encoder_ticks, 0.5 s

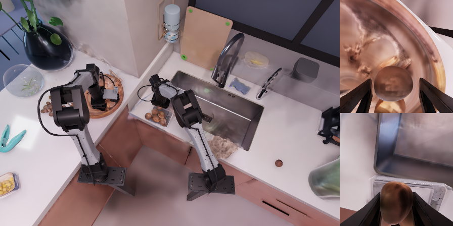R joints 32 152 115 -45 0 44, 442 26 59, 12 8 -99, -21 -97 -10, 41. L joints 11 114 79 -54 0 89, 358 323 180, 1 0 -100, -98 -22 -1, 63. Camera -141 -50 1094, 46 1 -89, 7 -100 2
2412,3775,3362,1534,2047,2554,41,2177,3343,2946,1430,2048,3057,63

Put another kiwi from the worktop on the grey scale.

2414,3788,3353,1540,2048,2554,37,2177,3347,2938,1445,2047,3061,64
